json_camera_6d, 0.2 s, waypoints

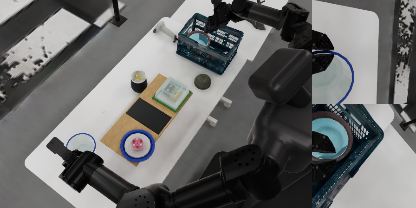R 294 -411 1624, -10 8 99, 99 -12 11, 11. L -369 230 1265, -39 4 92, 62 -73 29, 8. Camera 1332, 0 -51 -86
{"right": {"position": [0.294, -0.411, 1.624], "rotation": [-0.128, -0.990, 0.062, 0.986, -0.120, 0.112], "gripper": 0.011}, "left": {"position": [-0.369, 0.230, 1.265], "rotation": [-0.683, -0.682, -0.262, 0.616, -0.731, 0.294], "gripper": 0.008}}

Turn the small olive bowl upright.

{"right": {"position": [0.291, -0.398, 1.574], "rotation": [-0.163, -0.986, -0.034, 0.973, -0.167, 0.159], "gripper": 0.028}, "left": {"position": [-0.369, 0.230, 1.265], "rotation": [-0.683, -0.682, -0.262, 0.617, -0.730, 0.293], "gripper": 0.000}}
